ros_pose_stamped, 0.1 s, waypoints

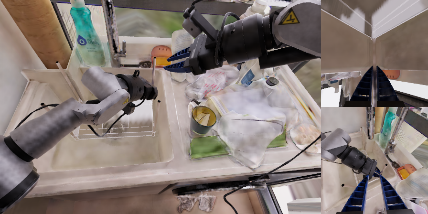R 469 -93 191, 35 69 -63, 92 -38 8, 30. L 542 -59 1, 58 -51 -63, 66 75 0, 9. Camera 115 7 507, 53 -15 -83, -10 -99 12
right_pose: {position: {x: 0.4685, y: -0.0932, z: 0.1914}, orientation: {x: -0.742, y: -0.516, z: -0.376, w: 0.205}}
right_gripper: {position: 0.0297}
left_pose: {position: {x: 0.5423, y: -0.0593, z: 0.0015}, orientation: {x: 0.317, y: 0.846, z: -0.152, w: 0.400}}
left_gripper: {position: 0.0086}

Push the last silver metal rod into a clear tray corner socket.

right_pose: {position: {x: 0.4685, y: -0.0932, z: 0.1914}, orientation: {x: -0.747, y: -0.511, z: -0.374, w: 0.202}}
right_gripper: {position: 0.0300}
left_pose: {position: {x: 0.5416, y: -0.0601, z: -0.0025}, orientation: {x: 0.315, y: 0.847, z: -0.155, w: 0.399}}
left_gripper: {position: 0.0000}
